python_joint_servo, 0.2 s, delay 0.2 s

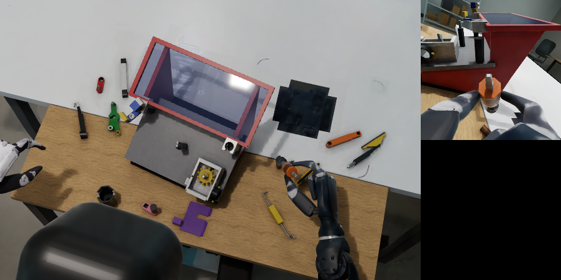R joints -20 -36 27 3 12 -6 -11, 483 -165 127, 37 91 -15, 86 -28 44, 22, tips 2 90 168, 1 135 181, -12 97 120, -32 101 120, -51 103 119. L joints 16 99 -31 -43 -10 13 59, 311 325 215, 53 -51 -68, 81 8 58, 34, tips -13 107 156, -14 163 161, 5 116 106, 20 117 104, 41 119 105. Camera -16 -147 1315, 39 13 -91, 31 -95 0
right.servo_j([-0.344, -0.623, 0.479, 0.055, 0.212, -0.107, -0.195])
right.gripper.move(0.022)
right.move_thumb(0.002, 0.090, 0.168)
right.move_index(0.001, 0.135, 0.181)
right.move_middle(-0.012, 0.097, 0.120)
right.move_ring(-0.032, 0.101, 0.120)
right.move_little(-0.051, 0.103, 0.119)
left.servo_j([0.273, 1.735, -0.548, -0.758, -0.175, 0.219, 1.032])
left.gripper.move(0.034)
left.move_thumb(-0.013, 0.107, 0.156)
left.move_index(-0.014, 0.163, 0.161)
left.move_middle(0.005, 0.116, 0.106)
left.move_ring(0.020, 0.117, 0.104)
left.move_little(0.041, 0.119, 0.105)

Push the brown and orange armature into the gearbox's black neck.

right.servo_j([-0.148, -0.478, 0.396, -0.204, 0.484, 0.099, -0.352])
right.gripper.move(0.000)
left.gripper.move(0.040)
